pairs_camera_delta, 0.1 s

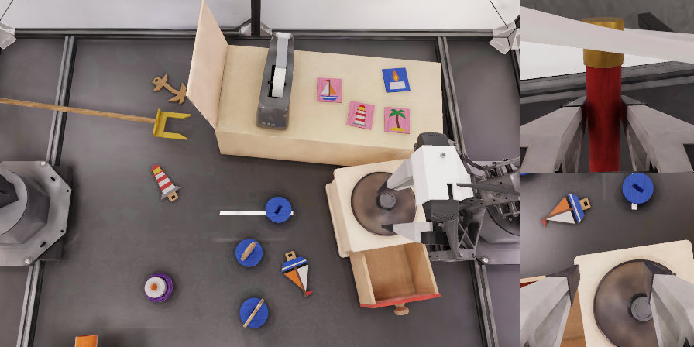R 188 48 557, -58 25 78, -1 -96 29, 44. L -603 -156 803, -9 31 95, 12 -94 32, 22. Camera 795, 1 -30 -95

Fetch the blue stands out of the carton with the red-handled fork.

R: position x=+0 y=+0 z=+0 rotation rx=+0.0 ry=-0.1 rz=+0.0 grip=-1 | L: position x=+9 y=-10 z=-3 rotation rx=+0.4 ry=+3.1 rz=+10.0 grip=-22
